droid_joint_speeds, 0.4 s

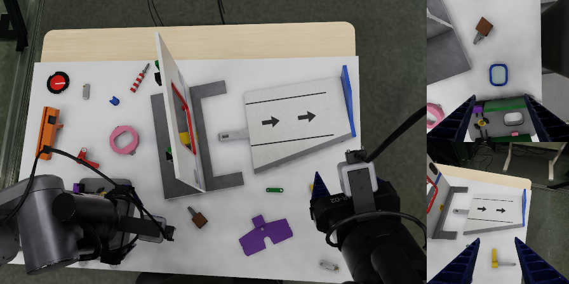R joints 48 -55 -4 -138 -32 24 -78, 245 -318 201, 72 19 -67, 26 -97 0, 56. L joints -15 28 -56 -124 23 94 118, 147 55 86, -2 -17 -99, -99 12 0, 77. Camera 155 -203 856, 21 13 -97, 3 -99 -13

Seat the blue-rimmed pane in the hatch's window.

[0.00, 0.00, 0.00, 0.00, 0.00, 0.00, 0.00, 0.45, 0.03, -0.01, -0.05, 0.23, -0.05, -0.24, 0.06, 0.37]
